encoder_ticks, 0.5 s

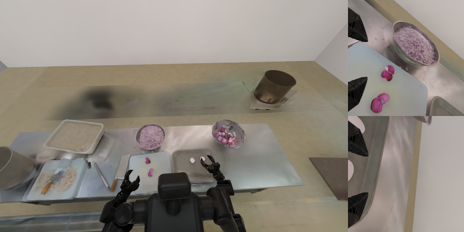R joints 23 -23 -8 -94 -20 -5 24, 439 -326 78, 90 32 -29, 33 -94 -1, 65. L joints 76 24 30 -158 -14 19 -17, 274 295 223, 81 -16 -56, -53 -62 -58, 63. Camera -40 3 1346, 62 -3 -78, -5 -100 1
2309,1782,1954,974,1816,1993,2324,65,2909,2326,2386,245,1892,2260,1857,63

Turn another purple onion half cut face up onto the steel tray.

2399,1736,1860,810,1755,2151,2277,66,2798,2561,1955,354,1021,2397,1772,62
